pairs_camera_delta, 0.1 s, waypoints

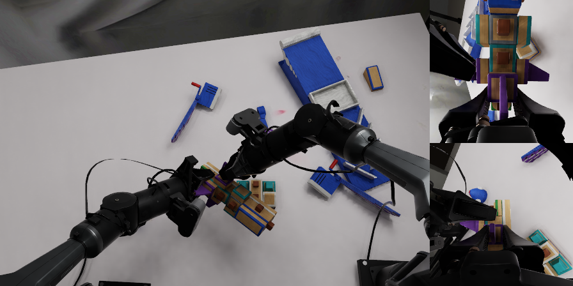R 29 59 721, -65 40 65, 58 -30 76, 20. L -20 83 749, 70 -19 69, -31 78 54, 31. Camera 843, -10 -41 -91

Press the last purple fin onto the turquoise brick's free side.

R: position x=+21 y=-16 z=-29 rotation rx=+0.9 ry=-0.7 rz=-0.1 grip=+1 | L: position x=-1 y=+2 z=+1 rotation rx=-0.1 ry=-0.6 rz=+0.5 grip=-31
